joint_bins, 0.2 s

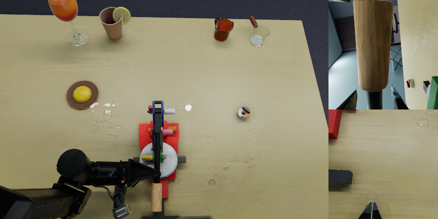R joints 79 87 40 -32 41 74, 160 -77 29, 65 1 -76, 1 -100 0, 0. L joints -22 118 39 79 69 99, 291 5 100, -2 -100 -1, 15 0 -99, 35. Camera 158 -11 746, 42 0 -91, -1 -100 0

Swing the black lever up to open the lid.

128 127 128 128 128 128 0 128 128 128 128 128 128 99
